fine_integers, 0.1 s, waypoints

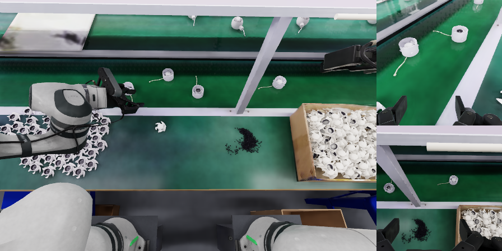R 353 -305 415, 52 -1 -86, -2 -100 -1, 89. L 515 217 49, 41 -66 -63, -85 -53 0, 74. Camera 76 27 720, 43 -2 -90, -1 -100 2
35251,-30453,41543,30258,-353,8412,8915,51530,21743,4941,21919,-12254,10484,7388

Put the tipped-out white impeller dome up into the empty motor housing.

35252,-30455,41549,30257,-352,8414,8919,48717,19573,4970,21739,-12705,10278,7367
